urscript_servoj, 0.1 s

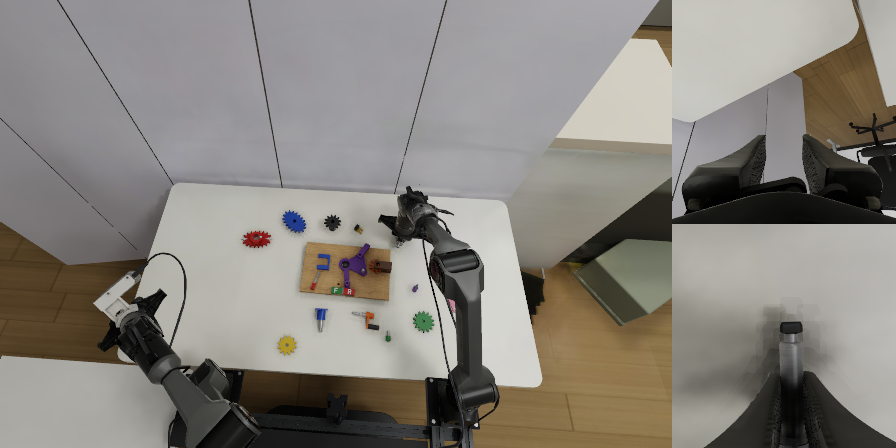R joints 18 135 -105 -7 61 41, 462 -200 27, 4 -5 -100, -41 -91 3, 11. L joints 53 46 -30 2 36 -2, 147 488 207, 42 54 -73, -79 62 1, 32. Camera -95 6 1091, 49 0 -87, 3 -100 1
servoj([0.3155, 2.3619, -1.8313, -0.1157, 1.0620, 0.7209]) # right
rq_move(226) # right
servoj([0.9191, 0.7983, -0.5179, 0.0341, 0.6202, -0.0426]) # left
rq_move(174) # left

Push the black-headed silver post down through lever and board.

servoj([0.2989, 2.3109, -1.7939, -0.1269, 1.0551, 0.9285]) # right
rq_move(255) # right
rq_move(173) # left
